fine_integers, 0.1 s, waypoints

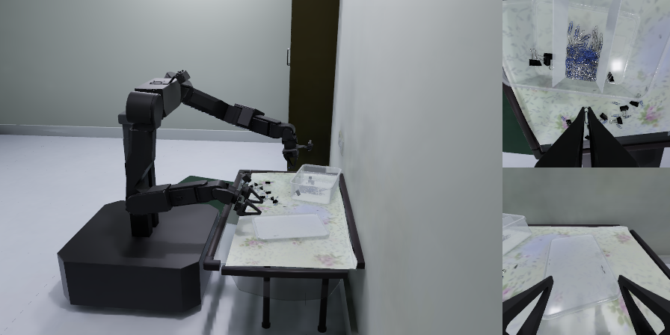R 438 -217 105, 93 1 -37, 2 -100 1, 99. L 552 205 124, 16 -3 -99, -10 -99 1, 6. Camera 598 -1754 828, -12 93 -34, 99 12 0
43814,-21697,10466,-25966,-328,-17615,9918,55184,20523,12363,31081,-1561,2524,557

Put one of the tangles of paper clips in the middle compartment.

43744,-21748,10189,-25962,-322,-17612,9918,59495,21170,12534,31159,-2100,2163,135
